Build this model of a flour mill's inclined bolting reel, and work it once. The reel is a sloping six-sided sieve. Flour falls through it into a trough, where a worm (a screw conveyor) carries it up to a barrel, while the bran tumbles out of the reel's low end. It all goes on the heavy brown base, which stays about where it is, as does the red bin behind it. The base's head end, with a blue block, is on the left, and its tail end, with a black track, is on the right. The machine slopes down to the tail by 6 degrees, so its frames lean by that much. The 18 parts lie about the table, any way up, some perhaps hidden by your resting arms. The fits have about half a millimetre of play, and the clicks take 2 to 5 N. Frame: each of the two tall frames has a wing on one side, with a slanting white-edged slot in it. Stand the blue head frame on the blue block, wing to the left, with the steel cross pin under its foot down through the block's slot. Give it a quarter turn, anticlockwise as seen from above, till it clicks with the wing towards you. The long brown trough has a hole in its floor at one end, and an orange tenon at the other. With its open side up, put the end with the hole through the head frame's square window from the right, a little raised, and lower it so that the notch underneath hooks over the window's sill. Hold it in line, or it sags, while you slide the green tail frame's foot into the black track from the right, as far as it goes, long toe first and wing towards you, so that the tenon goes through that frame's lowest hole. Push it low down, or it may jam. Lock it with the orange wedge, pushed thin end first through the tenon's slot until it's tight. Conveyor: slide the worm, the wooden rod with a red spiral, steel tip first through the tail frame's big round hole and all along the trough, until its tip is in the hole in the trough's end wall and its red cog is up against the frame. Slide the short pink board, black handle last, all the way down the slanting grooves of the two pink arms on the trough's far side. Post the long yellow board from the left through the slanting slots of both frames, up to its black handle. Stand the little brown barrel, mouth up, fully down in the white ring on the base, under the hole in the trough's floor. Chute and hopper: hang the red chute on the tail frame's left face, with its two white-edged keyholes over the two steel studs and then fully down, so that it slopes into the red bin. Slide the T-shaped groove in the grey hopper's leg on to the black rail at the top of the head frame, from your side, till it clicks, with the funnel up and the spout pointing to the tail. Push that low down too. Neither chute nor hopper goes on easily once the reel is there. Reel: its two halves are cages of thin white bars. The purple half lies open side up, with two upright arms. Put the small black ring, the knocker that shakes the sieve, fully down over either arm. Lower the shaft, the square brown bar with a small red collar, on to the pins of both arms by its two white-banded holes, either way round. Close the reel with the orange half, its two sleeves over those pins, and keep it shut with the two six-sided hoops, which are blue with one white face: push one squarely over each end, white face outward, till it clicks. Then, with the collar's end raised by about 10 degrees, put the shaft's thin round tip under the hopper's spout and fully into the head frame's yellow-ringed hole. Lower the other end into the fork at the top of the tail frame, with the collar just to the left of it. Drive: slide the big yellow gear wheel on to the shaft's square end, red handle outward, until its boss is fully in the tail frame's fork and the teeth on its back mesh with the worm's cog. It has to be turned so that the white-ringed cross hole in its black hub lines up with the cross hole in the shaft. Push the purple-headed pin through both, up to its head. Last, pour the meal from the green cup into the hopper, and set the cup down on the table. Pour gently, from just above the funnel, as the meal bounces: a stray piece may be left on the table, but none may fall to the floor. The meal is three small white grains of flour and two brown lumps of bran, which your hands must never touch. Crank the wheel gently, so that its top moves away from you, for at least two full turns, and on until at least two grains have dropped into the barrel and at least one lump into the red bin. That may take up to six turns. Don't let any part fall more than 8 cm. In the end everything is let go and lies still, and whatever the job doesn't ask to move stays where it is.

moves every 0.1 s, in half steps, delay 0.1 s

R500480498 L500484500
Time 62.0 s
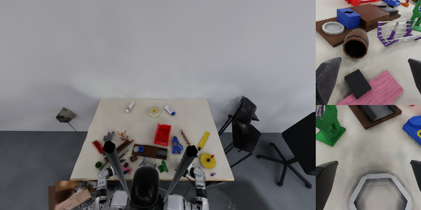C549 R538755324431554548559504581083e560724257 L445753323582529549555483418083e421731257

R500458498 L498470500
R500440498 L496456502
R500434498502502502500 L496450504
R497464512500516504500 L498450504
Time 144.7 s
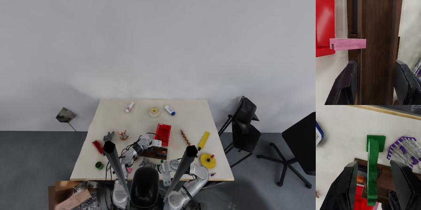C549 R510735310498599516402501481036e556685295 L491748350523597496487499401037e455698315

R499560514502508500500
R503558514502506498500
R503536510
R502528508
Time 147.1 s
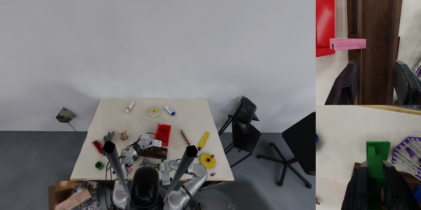C549 R510741312499599517401501485012e555686296 L491748350523597496487499401037e455698315

R498498502
hold
hold
R504496500498512508490
R508492502497524518490
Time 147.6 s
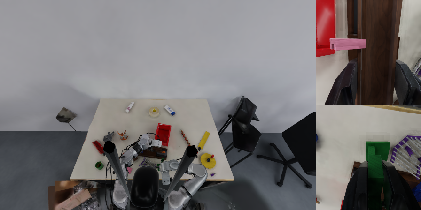C549 R510740313498599517401500486012e556685295 L491748350523597496487499401037e455698315

R512490503497536526490
R510492501495536528490
R508494502497536528490
R508494502497536528490
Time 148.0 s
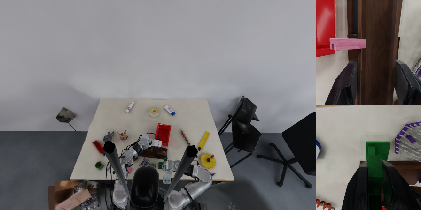C549 R513739313487598517402485509012e561685288 L491748350523597496487499401037e455698315

R508494504497536526490
R508494504497538526490
R506496504497538526490
R508496504497538526490
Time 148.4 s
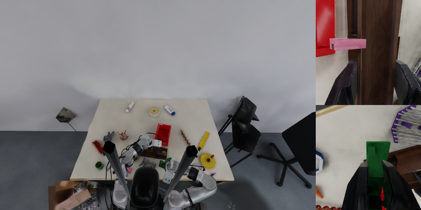C549 R515737314476595521409470530012e564684280 L491748350523597496487499401037e455698315

R508496504499538526490
R510498503499540526490
R508498504499540526490
R508500504499540526490
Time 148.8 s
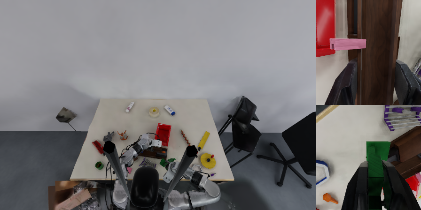C549 R516736315467590528424457549012e566682273 L491748350523597496487499401037e455698315

R510500503499540526490
R512502501499540524490
R512502501499540524490
R512504501499540526490
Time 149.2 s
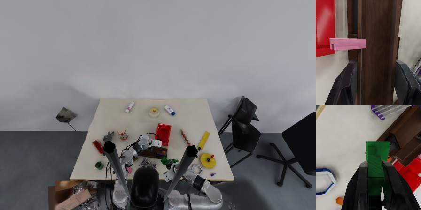C549 R518735317462584538445446564012e566681268 L491748350523597496487499401037e455698315

R512504503501540526490
R512504503501540526490
R510504501501540524490
R512506501501540524490
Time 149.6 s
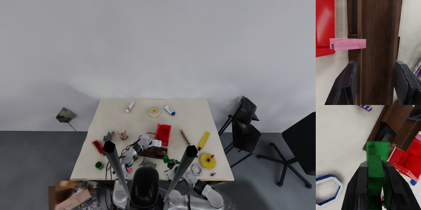C549 R520734318460577550470437572012e566680263 L491748350523597496487499401037e455698315

R512508501503540526490
R514508501503540526490
R514508501503540526490
R512506501503536528490
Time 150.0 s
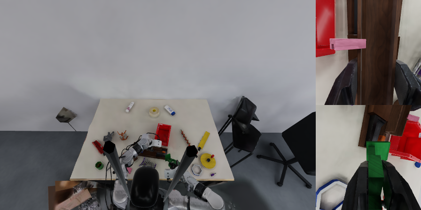C549 R523735319461569561497433574012e565679262 L491748350523597496487499401037e455698315

R502500500505524516490
R498498500507524516490e489476517
R500500500507530520490e485470529
R493486512515532523490
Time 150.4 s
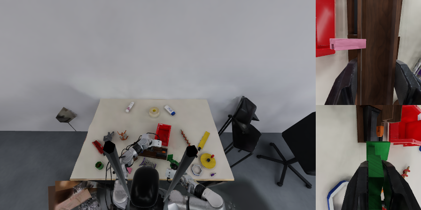C549 R527741315468570564521439577012e564677263 L491748350523597496487499401037e455698315

R480452543535528526490
R488470531527528529490
R497486518520530529490
R503494512516532529490
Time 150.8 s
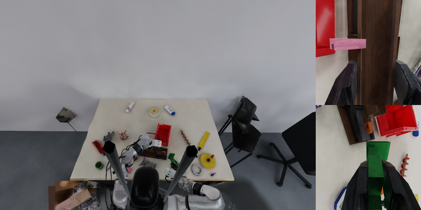C549 R525735322471551581544432559012e565679266 L491748350523597496487499401037e455698315

R508506504509532528490
R508508504510532530490
R508510504510530530490
R512516503508530530490
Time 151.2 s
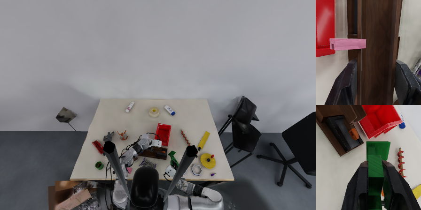C549 R526735324478540589567440544012e568690265 L491748350523597496487499401037e455698315

R512514505509528528490
R510514505510526530490
R508514506510526532490
R508516508510524534490
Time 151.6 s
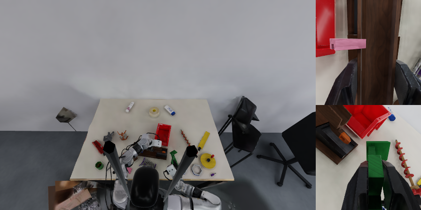C549 R528737326487531594584452527012e569702262 L491748350523597496487499401037e455698315

R506516508510524534490
R506516508510522534490
R506516506508522536490
R506518506508520538490
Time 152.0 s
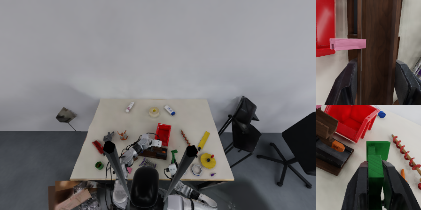C549 R529740329496523597595470511012e566712260 L491748350523597496487499401037e455698315

R504518506508518536490
R500514502505512524490
R498512500503508518490
R496512500501506516490
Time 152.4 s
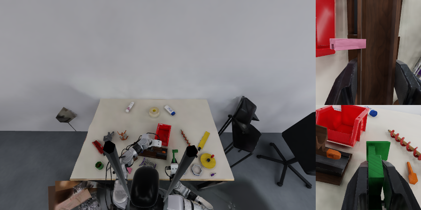C549 R530743331502520598599486500012e563719258 L491748350523597496487499401037e455698315

R496514502503508520490
R494516502503508520490
R494512498501504516490
R494504496500500508490
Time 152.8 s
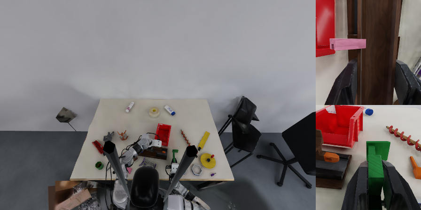C549 R530745332506518598600497494012e561723258 L491748350523597496487499401037e455698315

R494500494
R494500492
R494500492
R492500492
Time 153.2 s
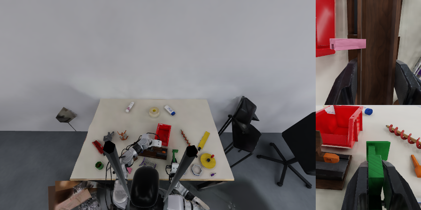C549 R530745332506519598600498494012e561723258 L491748350523597496487499401037e455698315

R494500494
R494500496
R498500496
hold
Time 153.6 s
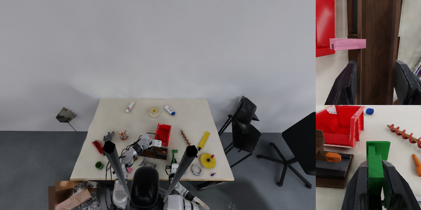C549 R530745332505519598600499495012e561723257 L491748350523597496487499401037e455698315

hold
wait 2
R500506500
R500512500
R502512502
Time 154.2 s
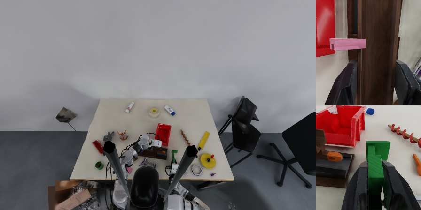C549 R529746332505518598600499495012e561723257 L491748350523597496487499401037e455698315

R502514500
R502516500
R500514500
R502516500500502502490
